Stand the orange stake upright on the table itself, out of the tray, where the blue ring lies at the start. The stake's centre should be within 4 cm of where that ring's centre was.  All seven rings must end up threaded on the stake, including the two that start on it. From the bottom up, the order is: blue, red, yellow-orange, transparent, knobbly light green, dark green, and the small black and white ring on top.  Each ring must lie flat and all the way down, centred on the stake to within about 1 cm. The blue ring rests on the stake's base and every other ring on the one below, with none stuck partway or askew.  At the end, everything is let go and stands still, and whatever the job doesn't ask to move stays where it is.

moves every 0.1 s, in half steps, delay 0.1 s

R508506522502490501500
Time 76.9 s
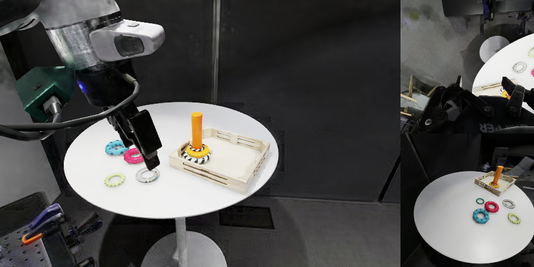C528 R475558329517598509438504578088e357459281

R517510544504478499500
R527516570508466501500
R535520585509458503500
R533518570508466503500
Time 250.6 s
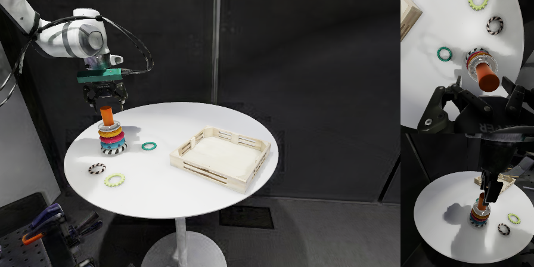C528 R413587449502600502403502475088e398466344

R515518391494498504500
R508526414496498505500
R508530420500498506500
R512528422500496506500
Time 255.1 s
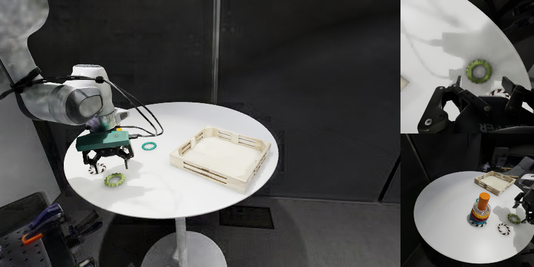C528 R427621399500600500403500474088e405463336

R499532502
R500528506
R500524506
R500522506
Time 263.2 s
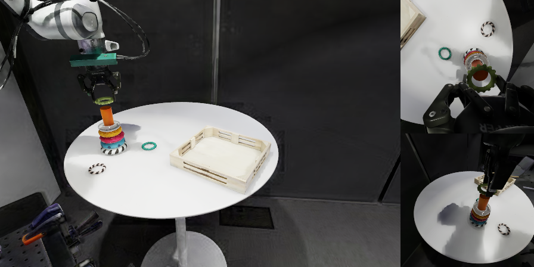C528 R410577449501600500403500475067e397463340

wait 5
R499498497
R499498496
R499498496
R501498496
R501498496
R499512496
R500524494
R499534496
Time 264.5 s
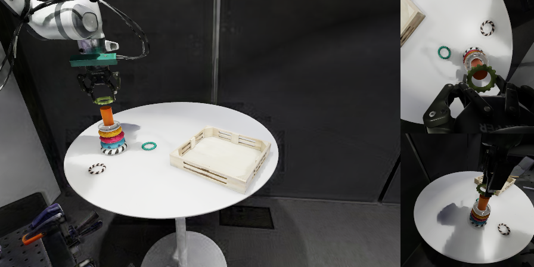C528 R410578449500600500403500475067e398463340

R499540496
R503540499
R502540501
R504548501
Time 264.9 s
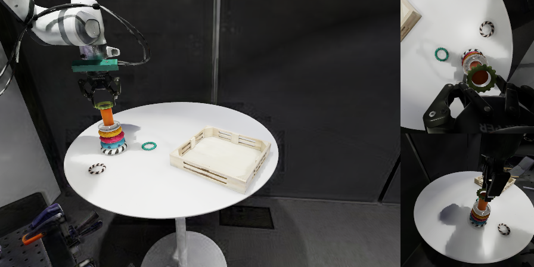C528 R409582449499600498403498474067e399465342

R504554501
R503546499
R503544499
R504538499
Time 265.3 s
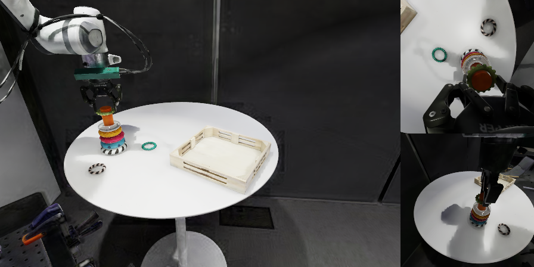C528 R409589449498600497403498474067e401467345

R505534497
R505530497
R505526497
R505524497
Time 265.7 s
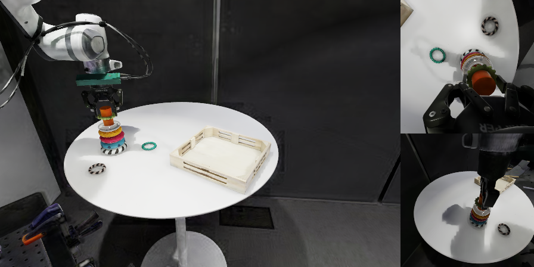C528 R409593449498600498403498474067e403469347

R505524497
R503524497
R503522497
R503516497
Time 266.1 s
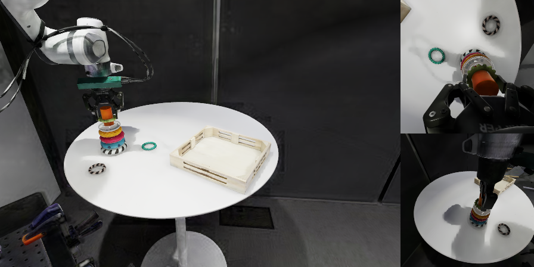C528 R409596449498600498403498474067e404470348

R503512497
R503508497504500495490
R503506497504500495490
R503504497504500495490
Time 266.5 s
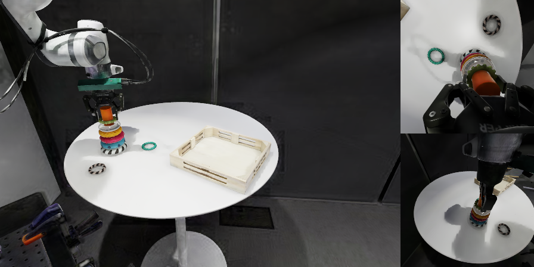C528 R409597449498600498403498474067e404470349

R503504497
R503504497
R503504497
R503504497
R502504494
